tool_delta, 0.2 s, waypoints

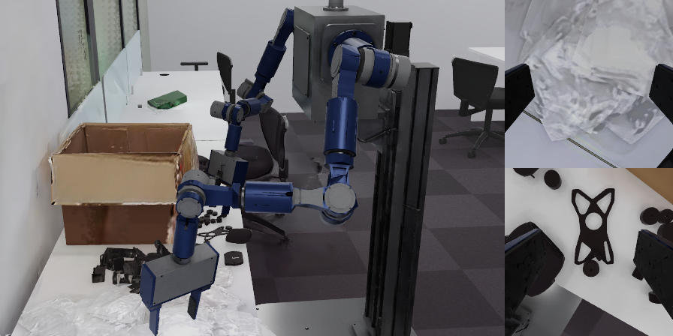R -106 774 1754, -20 97 -17, -58 2 82, 65. L -169 740 1082, -17 96 21, 78 1 62, 86. Base. Camera 867, 0 34 94, 100 0 0

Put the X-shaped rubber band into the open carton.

R488502512499499498501 L500500500 B500500500
